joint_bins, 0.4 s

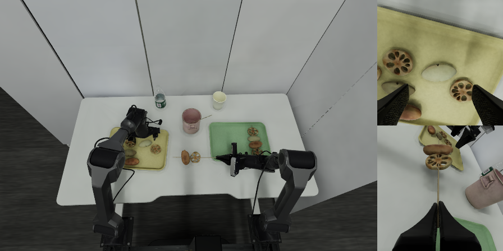R joints -5 115 -32 -81 -64 -27, 294 -135 66, 31 86 -40, 81 -2 59, 1. L joints -14 118 -87 3 62 -22, 396 219 66, 2 2 -100, 14 -99 -1, 86. Camera -96 30 1034, 50 -2 -86, -2 -100 2

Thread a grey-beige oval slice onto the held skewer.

128 128 128 128 128 128 0 132 134 121 124 130 113 224
